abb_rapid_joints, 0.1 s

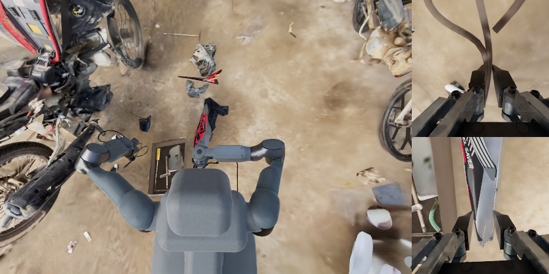R joints 1 69 -68 104 144 -2 75, 338 42 213, 10 8 -99, 0 -100 -8, 28. L joints -18 -38 116 -65 -77 32 14, 394 538 81, -3 19 -98, -59 -79 -14, 11. Camera -28 -19 1522, 39 1 -92, 1 -100 -1
T_ROB_R: MoveAbsJ [1.4,69.0,-68.5,103.7,144.4,-1.6,74.5], vmax, fine, tool0;
T_ROB_R: g_MoveTo 27.5;
T_ROB_L: MoveAbsJ [-18.0,-37.7,115.6,-65.3,-77.3,32.2,13.6], vmax, fine, tool0;
T_ROB_L: g_MoveTo 10.8;

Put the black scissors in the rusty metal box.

T_ROB_R: g_MoveTo 27.9;
T_ROB_L: MoveAbsJ [-25.5,-33.2,115.5,-71.9,-79.0,38.6,13.0], vmax, fine, tool0;
T_ROB_L: g_MoveTo 0.0;
